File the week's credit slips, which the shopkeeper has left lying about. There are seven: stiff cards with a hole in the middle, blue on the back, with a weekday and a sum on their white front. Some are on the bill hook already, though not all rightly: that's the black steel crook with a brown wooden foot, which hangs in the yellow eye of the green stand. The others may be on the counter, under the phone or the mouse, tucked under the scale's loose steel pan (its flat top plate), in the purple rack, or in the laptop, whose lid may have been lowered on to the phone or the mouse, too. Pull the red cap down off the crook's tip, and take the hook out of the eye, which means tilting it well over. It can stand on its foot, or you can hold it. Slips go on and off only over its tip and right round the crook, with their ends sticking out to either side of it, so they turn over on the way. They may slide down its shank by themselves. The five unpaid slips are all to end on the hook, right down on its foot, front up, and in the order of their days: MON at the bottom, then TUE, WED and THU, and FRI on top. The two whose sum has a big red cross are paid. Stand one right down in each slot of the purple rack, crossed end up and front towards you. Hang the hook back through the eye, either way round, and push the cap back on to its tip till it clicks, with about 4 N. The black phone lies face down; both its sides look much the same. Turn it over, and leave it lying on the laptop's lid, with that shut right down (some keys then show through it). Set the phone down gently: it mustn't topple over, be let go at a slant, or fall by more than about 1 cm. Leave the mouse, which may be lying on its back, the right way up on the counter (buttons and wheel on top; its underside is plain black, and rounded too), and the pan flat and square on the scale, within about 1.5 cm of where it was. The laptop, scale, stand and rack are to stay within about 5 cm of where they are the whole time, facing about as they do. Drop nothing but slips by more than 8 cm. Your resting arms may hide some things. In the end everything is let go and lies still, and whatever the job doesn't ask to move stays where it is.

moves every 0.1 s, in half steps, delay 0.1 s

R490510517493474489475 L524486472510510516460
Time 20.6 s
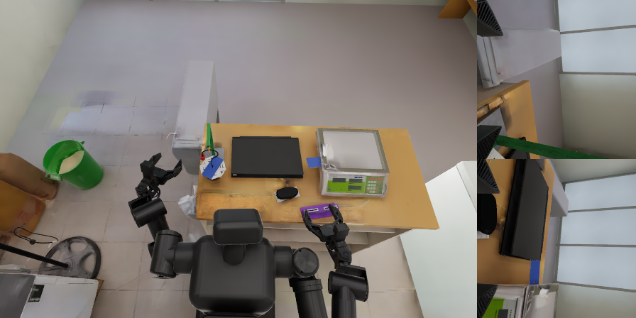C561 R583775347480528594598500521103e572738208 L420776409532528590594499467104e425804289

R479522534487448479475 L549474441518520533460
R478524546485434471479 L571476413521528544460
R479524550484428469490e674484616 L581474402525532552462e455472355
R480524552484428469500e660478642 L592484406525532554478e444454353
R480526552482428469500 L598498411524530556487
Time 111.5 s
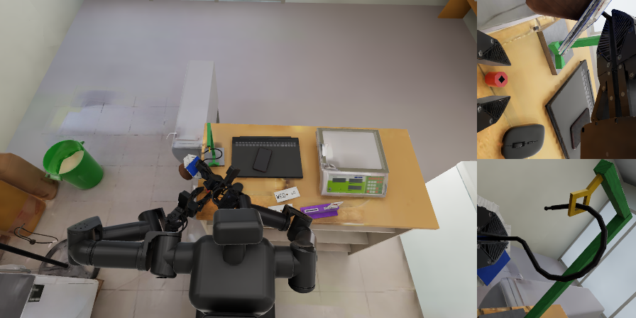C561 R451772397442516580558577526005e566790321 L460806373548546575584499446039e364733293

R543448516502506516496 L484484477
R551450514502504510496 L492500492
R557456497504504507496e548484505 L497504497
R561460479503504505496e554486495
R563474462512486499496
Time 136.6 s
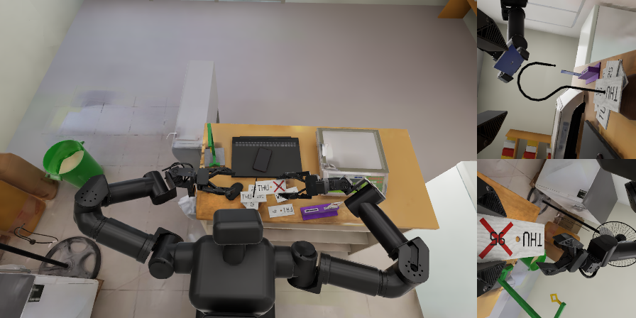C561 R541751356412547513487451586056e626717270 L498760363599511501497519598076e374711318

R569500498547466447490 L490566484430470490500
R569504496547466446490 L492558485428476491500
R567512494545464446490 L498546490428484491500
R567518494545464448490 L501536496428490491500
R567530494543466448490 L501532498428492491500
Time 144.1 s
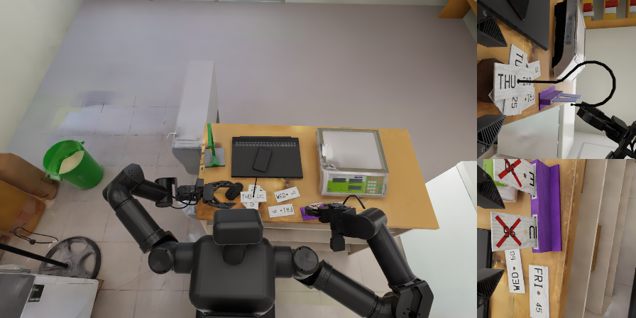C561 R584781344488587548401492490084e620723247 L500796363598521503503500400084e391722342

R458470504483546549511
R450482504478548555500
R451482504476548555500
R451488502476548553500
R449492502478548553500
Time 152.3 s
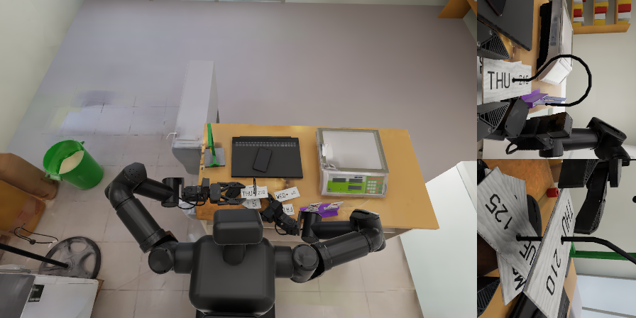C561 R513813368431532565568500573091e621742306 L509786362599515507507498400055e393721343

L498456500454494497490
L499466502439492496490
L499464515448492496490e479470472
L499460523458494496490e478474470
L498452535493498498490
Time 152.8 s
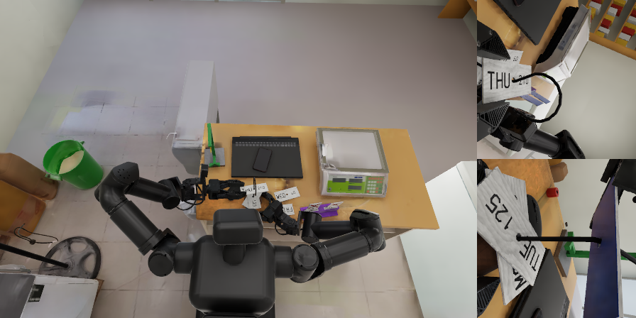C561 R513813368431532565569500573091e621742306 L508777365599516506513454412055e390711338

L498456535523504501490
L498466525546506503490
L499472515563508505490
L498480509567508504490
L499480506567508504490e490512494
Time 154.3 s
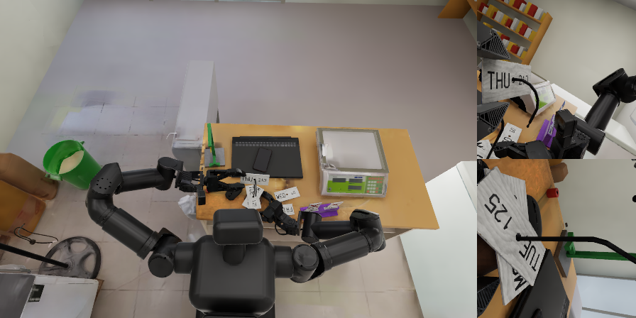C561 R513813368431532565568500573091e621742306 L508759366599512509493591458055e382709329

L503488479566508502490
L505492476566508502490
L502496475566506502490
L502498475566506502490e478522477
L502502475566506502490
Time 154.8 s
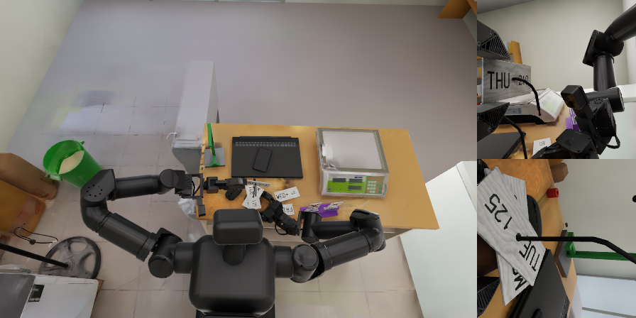C561 R513813368431532565568500573091e621742306 L509758361599510509488597521055e378710324

L503506477564506501490
L501512477564506501490
L501516479564506503490
L502520481563506503490
L500522484563506503490
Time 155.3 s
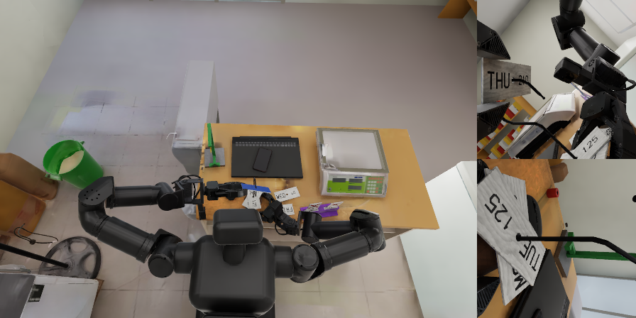C561 R513813368431532565568500573091e621742306 L509760356599507509489563577055e375716321

L501528485562506501490
L500532490562504501490
L498544492548502503490
L499548496533502502490
L500546498515502503490
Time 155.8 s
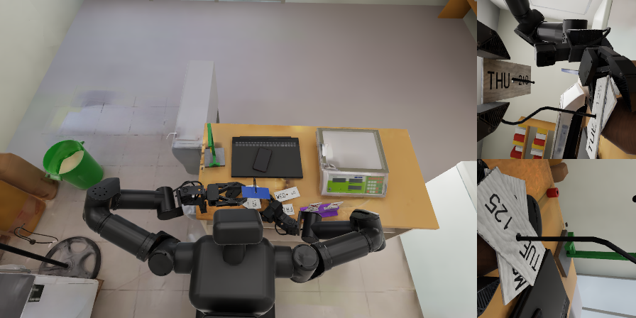C561 R513813368431532565568500573091e621742306 L509767354600505508492513599055e376721324

L500540498
L501534498
L501534498
L501532496
L500534498
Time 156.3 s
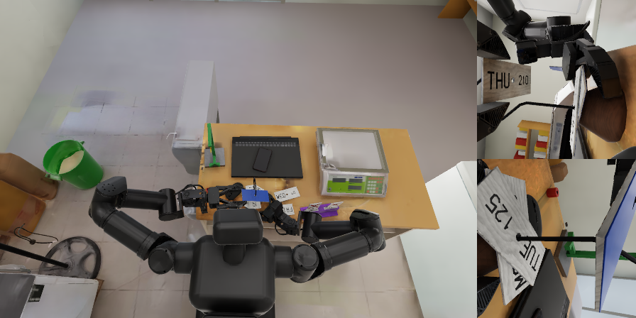C561 R513813368431532565568500573091e621742306 L509776354600505508492508599055e378726329

L501520496
L501508496
hold
hold
R500500500500500500514 L469500489
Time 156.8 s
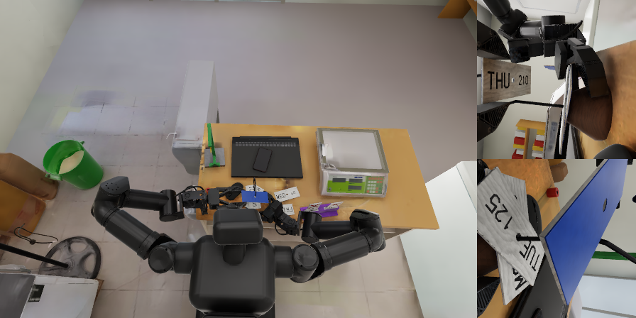C561 R513813368431532565568500573091e622742305 L509779354600506508492509599055e378728328

R500500500500500500514 L433500479
R527496475500500500512 L420502484483496498490
R552492450500500500506 L423498490468492497490
R574492439 L446496499446490499490
R579488436 L469490508431486496490
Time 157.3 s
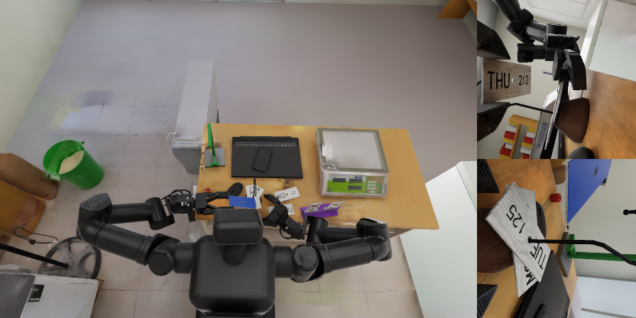C561 R519812361430531564567500574104e624740294 L494782349599508508491529595055e368730310

R590470456500502498500 L481484505431488494490
R599454474499500496500 L481486507431490494490
R576428500498478476473 L482482511433490494490e496546458
R548418511494456456473 L480490511431488496490
R528398522496446450477 L478496510429488497490
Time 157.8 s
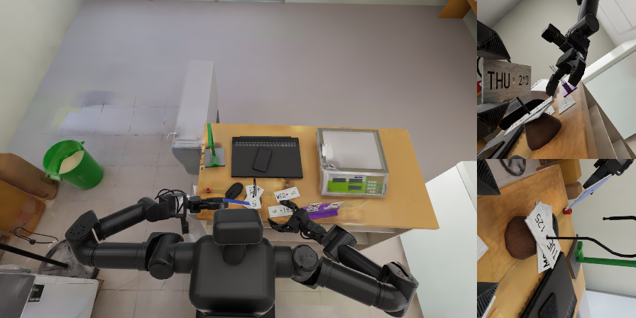C561 R538803350426543551556497583094e624732258 L488781349599512511484583553055e365737295

R522404522496444448489 L477502508428490499490
R528416532498442449500 L476508504426492499490
R537428541498442449500 L476510502426492499490
R565466563497448453500 L476514502424492502490
R580494577496452460500 L477516499424492502490e512438551
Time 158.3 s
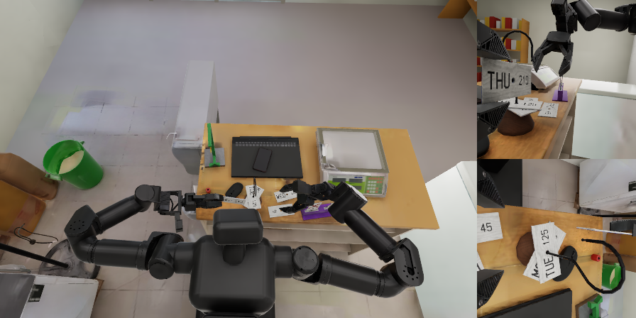C561 R548786355439579508503492600077e627728273 L482780351598516510485598486055e365732299

R589532577493468471500 L475522498424492500490e518436555
R586552576495476481500 L470528497424492502490
R576572558492482485500 L463542499422492502490
R559578548493486487500 L456552498422492502490
R524576521496494493500 L450572498422492502490
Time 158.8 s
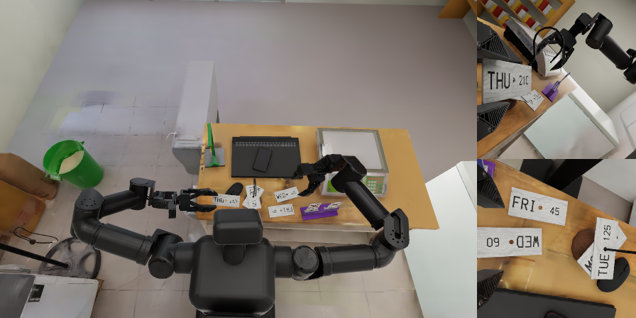C561 R569795373459591491474497597077e625730297 L475784352598519505492565425055e370721313

R494572501 L445584495420492503490
R490542492 L442596491422494502490e538538571
R494516491 L442600489424494502490e537552561
L464594486451496502490
L487588480480502503490
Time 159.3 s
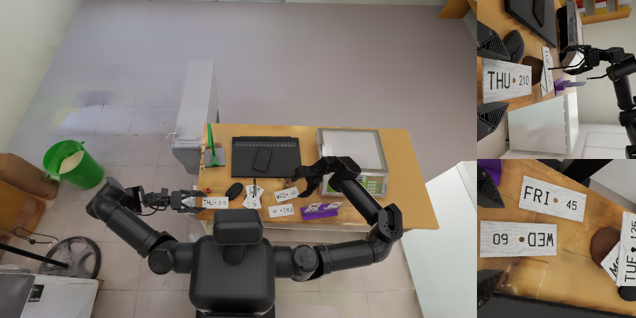C561 R570806375461592490473499596077e624732301 L462802354598520500499506400055e379725330

L499560488492502502490e491556488
L500542490e484540477
L498516500
L498508499
L500504498500498500516
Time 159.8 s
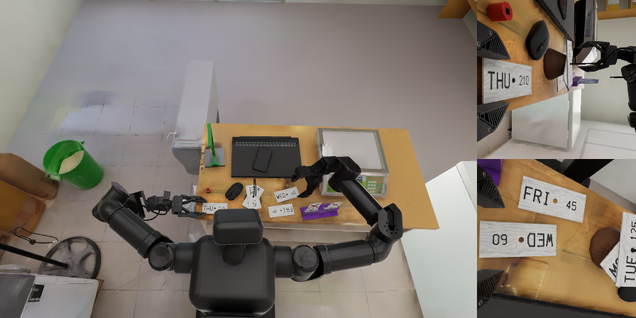C561 R570806374461592490473499596077e624732301 L461813352598521498498500400055e379735330

L500502500500498500516
L500502498500500500513
L500502498500500500505
hold
hold
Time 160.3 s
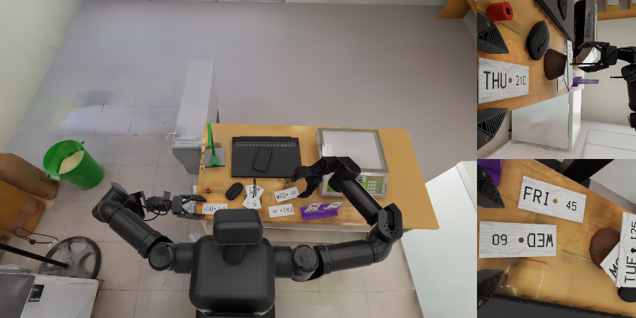C561 R570806374461592490473499596077e624732301 L461813352598521498498501400070e379735329

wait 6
R500504500500500500493
R498508500498500500493
R498512500498500500494
R498512500
R498512499
R498512500
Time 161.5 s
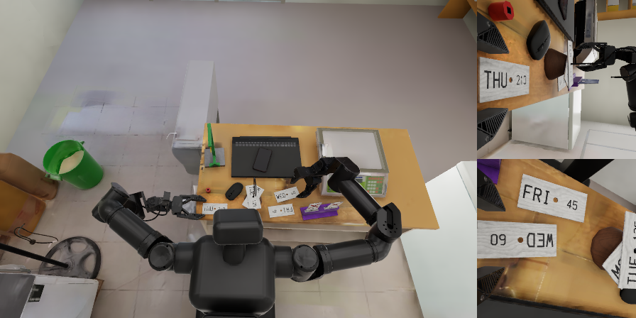C561 R570809374461591489473500596070e624733302 L461813352598521498498501400070e379736329

R496512501
R498510500
R498510500
R498510500
R498512499
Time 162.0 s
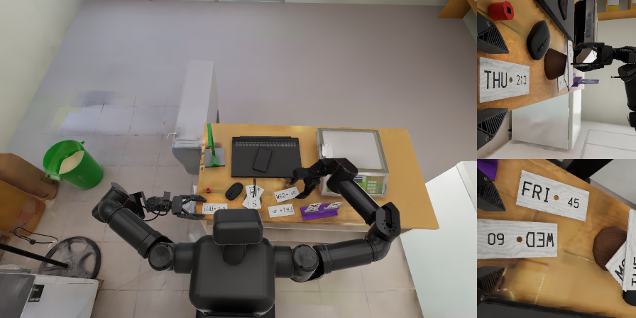C561 R569811374461591489473500596070e624733303 L461813352598521498498501400070e379736329

R498512500
R498512500
R498512500
R500512500
R500508500
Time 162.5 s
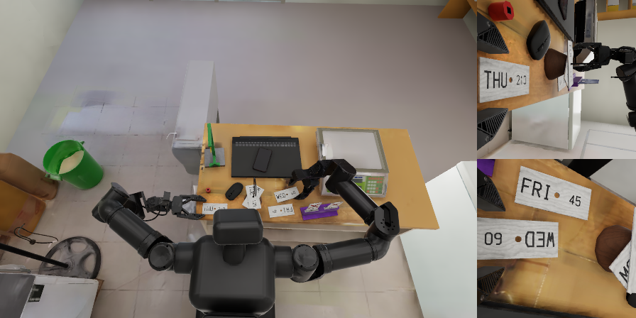C561 R568814374461591489473500596070e624734303 L461813352598521498498501400070e379736329

R500508500
R498510500
R500510500
R500508500
R500510502
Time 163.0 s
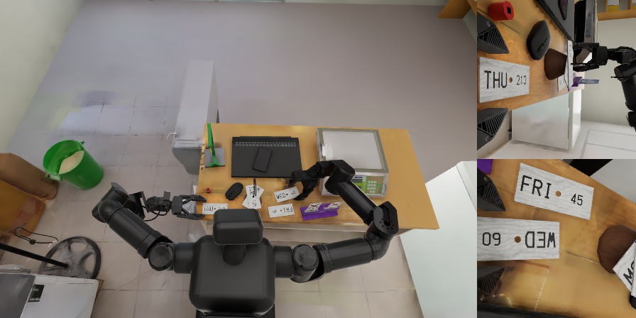C561 R568816374461591489473500596070e623735304 L461813352598521498498501400070e379736329

R500510502
R500500500
hold
hold
hold
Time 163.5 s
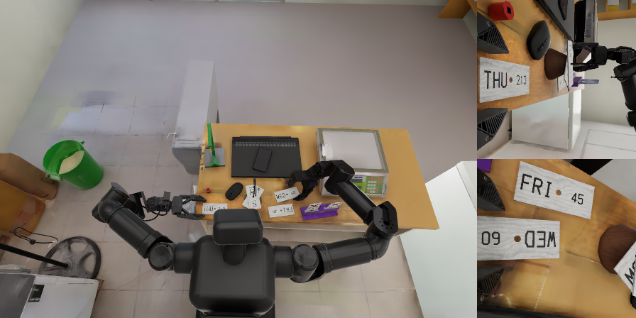C561 R568817374461591489472500596071e623735304 L461813352598521498498501400070e379736329

R500498500
R500494500
R500494500500500500474
R500496502500500500475
R500498502500500500481
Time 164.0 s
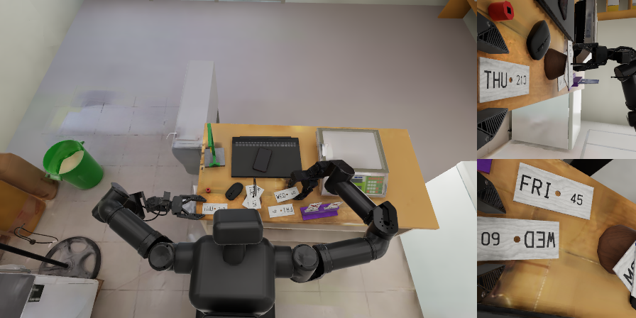C561 R568816374461591489472500596060e623735304 L461813352598521498498501400070e379735329

R502498501500500500490
R502496501500500500490
R502498501500500500490
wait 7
R496464501502500501490 L500468502
R494428501504500501490 L503436503504500499500
R476402520528500506490 L522420530531494501512
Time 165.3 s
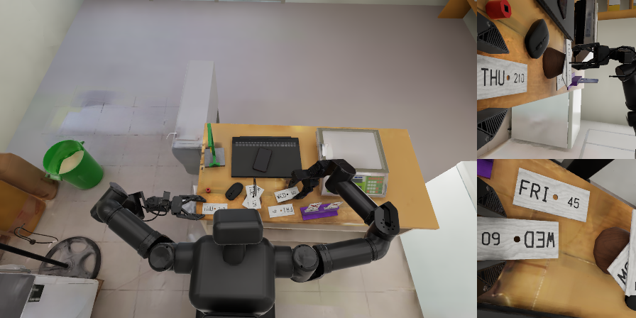C561 R568812373461591489472500596055e624733302 L461810352598521498498500400070e377733328

R456394531547498509490 L539420550556490501512e466464442
R440390533561498512490 L549420566568490500510e464490435
R429390540569498514490 L552424572574488499500
R425400537574496515490 L556426569574488499500
R422408535576496515490 L557430564572488499500
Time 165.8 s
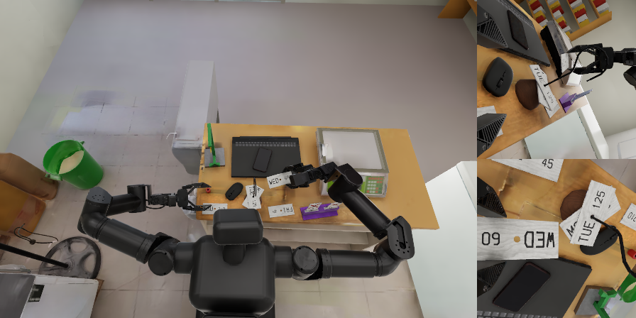C561 R554785383451581533474451583055e627729288 L472794364597520517505550414082e371727317

R421430531574496515490 L558430560572490499500
R419450530574496515490 L557434556572490499500
R418474528570496516490 L558438554570490502500
R416488527570494518490 L561440549568492502500
R425500520557494515490 L563440547566492502500
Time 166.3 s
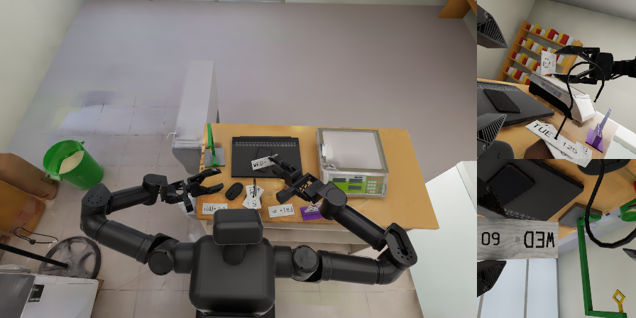C561 R534766396442530576484405525055e627730283 L485778381593503536511593465082e372726319

R435510512542496512490 L567446546564492503500
R465508507522498507490 L565466532537498501500
R485516497 L564488517510502500500
L537498510
L516500498
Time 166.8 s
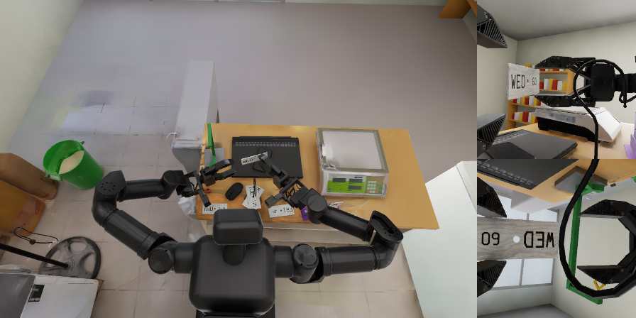C561 R524766399439505579490400499055e626735294 L499768391591490540510599501082e380724331

hold
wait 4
L518498506
L533496510
L531498507
L524500506
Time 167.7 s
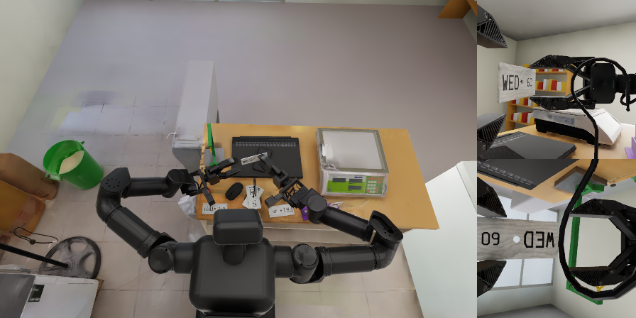C561 R524766399439505579490400499055e626735294 L504768392591490540511599501082e383724335

L519500510
L518500508
L512502505
L512502505
L512500507
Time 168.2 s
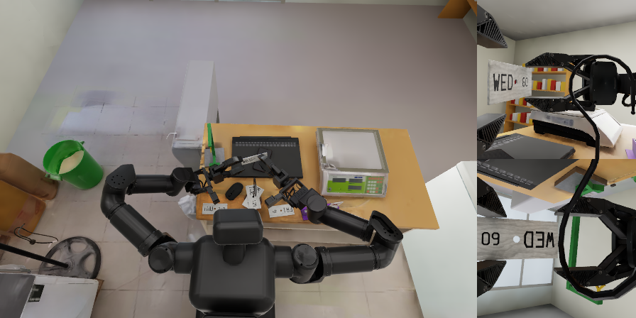C561 R524766399439505579490400499055e626735294 L508767393591490539511599501082e386724338

L514500507
L512500505
L509502504
L505502503500502502462
L501502504500500502462
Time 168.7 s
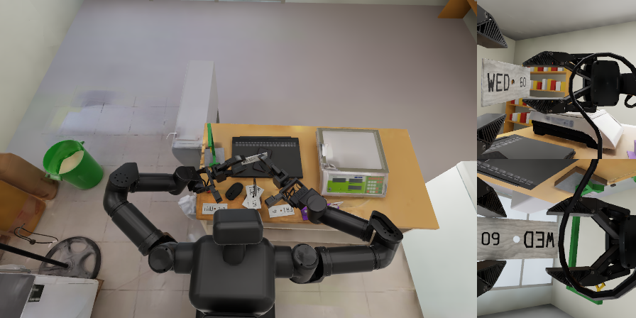C561 R524766399439505579490400499055e626735294 L511767395592490539511599501079e388724340

L500500502502500500470
L500498500502500500488
L500498500500500500490
L500498500500500500490
L500498500500500500490
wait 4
R500500500500500500522
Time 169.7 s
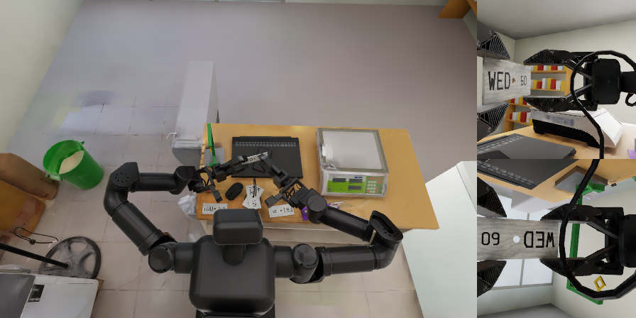C561 R524766399439505579490400499055e626735294 L511768395591490539510599501055e389724340

R500500500500500500522
R500500500500500500518
R500502500500500500507
hold
hold
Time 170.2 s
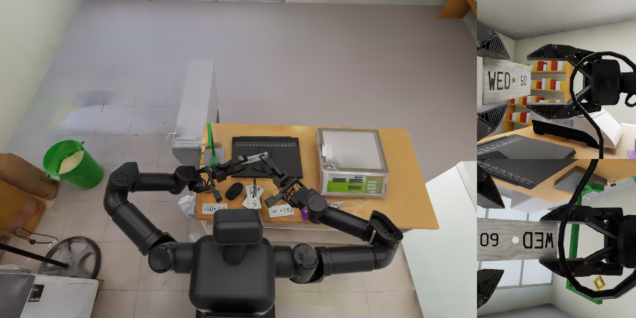C561 R524766399439505579490400499076e626735293 L511767395592490539510599501055e388724340

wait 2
R523498474
R543496448
R569506446483506506528 L470516485521506511490
R583514451466508514528 L439530468543512523490
R577524455453512526522 L410544466555510530490
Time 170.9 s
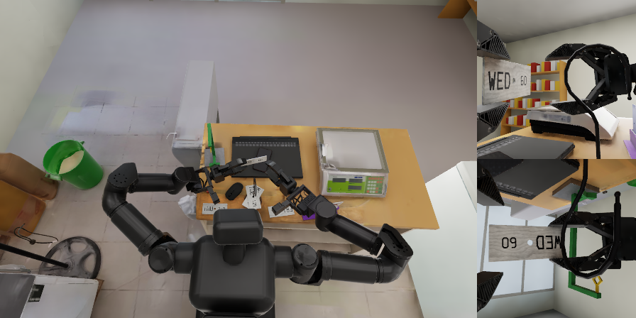C561 R533767389439510579495401509088e627732279 L508769391594491534505599512055e386723338

R570538456444516534509 L401544464561512532490
R535562442443514538500 L407538455563514530490
R512584429444516540500 L416530450562514528490
R493594419443516547500 L447514433565518523490
R491590420446516548500 L473500422566520519490
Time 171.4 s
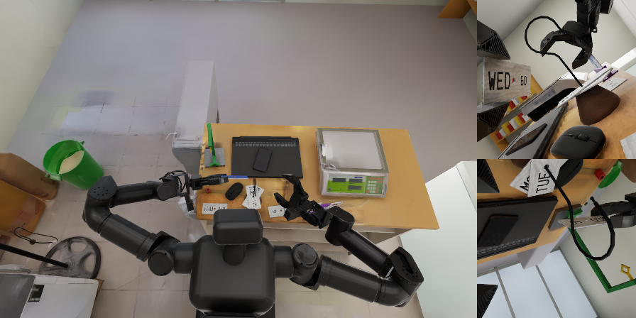C561 R542782374442529576531421554104e625727262 L487781377599504516486574566055e375722323

R494588423446518550500 L508482407562526512490
R497588429449520552500 L531468400561528506490
R470580437451518553500 L553466405556524503490
R445572443451518553500 L562470417549518500490
R425554469465512543500 L576486459533504500490
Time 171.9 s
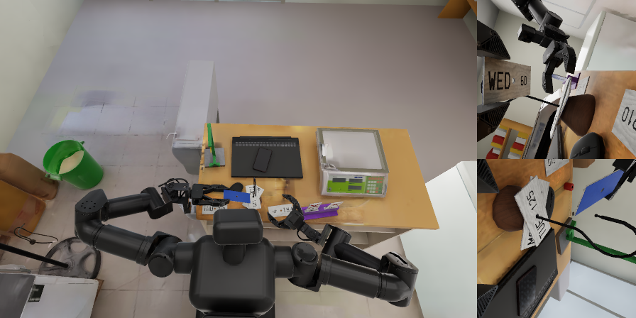C561 R537802357439533572568476569104e626730266 L492777353599510499499524597055e370725314

R416546492476506530500 L586500498518490500490
R430538515487500515500 L579512502510490500490
R449536527495498505500 L568514500506490499490
R476520520 L538510497
R489502507 L514504490
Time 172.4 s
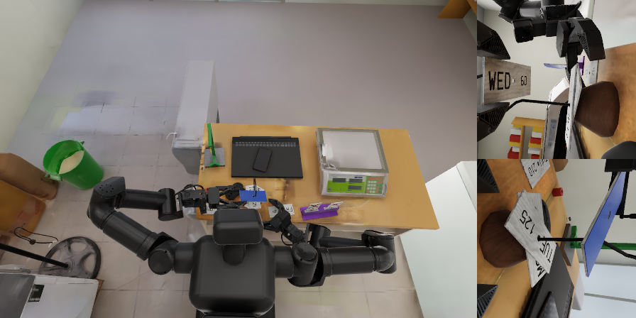C561 R522812358436532570574500567104e626741288 L510777354599510509490508599055e377724328

R500500502 L503500497
hold
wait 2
R490502517
R481504531
R481500525
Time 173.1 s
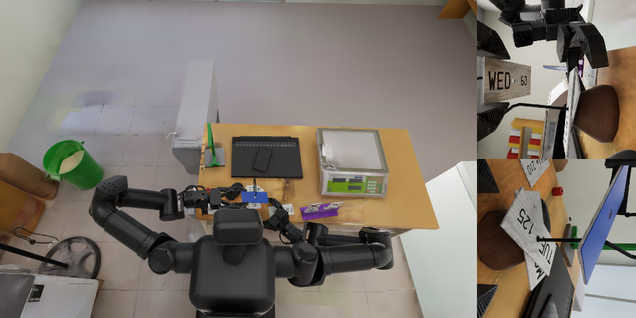C561 R520813361436532570574500567104e625743292 L511777353599510509490508599055e379724329

R484498520
R486500520
R484498520
R489500515
R492498510
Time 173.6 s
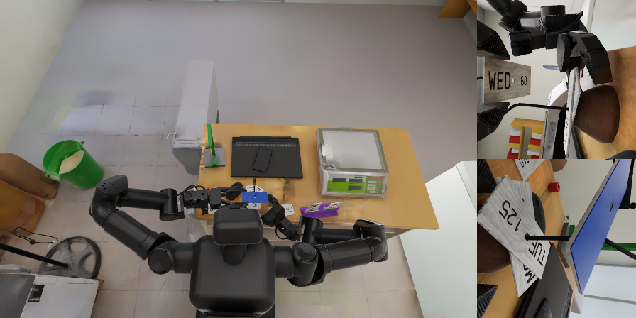C561 R516813365436532570574500568104e623745298 L511777353599510509490508599055e379724329

R492500510
R493498512
R493498512
R493498512
R492498510
